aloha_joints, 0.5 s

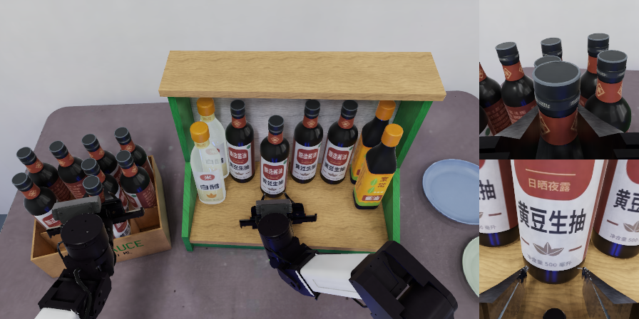R joints 42 119 59 40 37 11, 453 -33 85, 96 5 -29, 6 -100 2, 47. L joints -7 62 36 13 -24 0, 371 329 239, 93 30 -22, 29 -95 -9, 28. Camera -21 3 871, 60 5 -80, 2 -100 -5
[-0.118, 1.076, 0.630, 0.234, -0.417, 0.000, 0.32, 0.725, 2.082, 1.033, 0.703, 0.649, 0.186, 0.53]

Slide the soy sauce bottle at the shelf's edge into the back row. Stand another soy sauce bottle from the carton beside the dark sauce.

[-0.120, 1.060, 0.659, 0.314, -0.446, 0.002, 0.11, 0.725, 2.082, 1.035, 0.704, 0.648, 0.186, 0.53]
